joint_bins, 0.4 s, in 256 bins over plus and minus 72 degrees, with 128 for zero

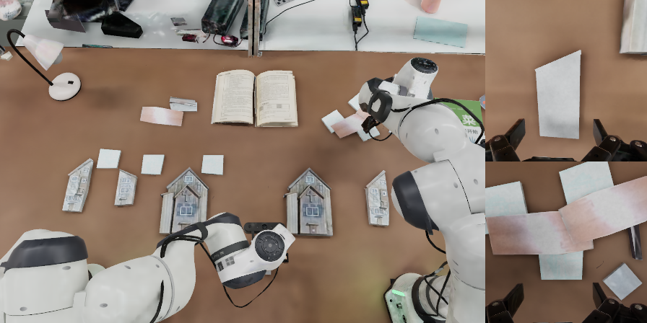R joints 53 37 -49 -116 41 134 -46, 586 -462 69, 0 0 -100, 44 -90 0, 87. L joints -107 29 25 -120 -21 144 -68, 95 -43 48, 0 0 -100, 3 -100 0, 87. Camera 1 4 1129, 38 2 -93, 3 -100 -1

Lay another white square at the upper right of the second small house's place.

128 128 128 128 128 128 128 254 127 125 129 128 130 126 127 255
